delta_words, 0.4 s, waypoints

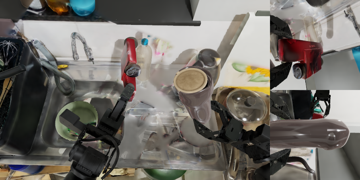R 226 640 278, -82 -14 55, 55 0 83, 79. L -16 544 308, 38 19 91, 29 -95 9, 66. Camera 820, 0 87 49, 100 0 0

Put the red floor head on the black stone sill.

R right 0 tipaway 0 close 41 L up 36 away 10 tipaway 1 close 41
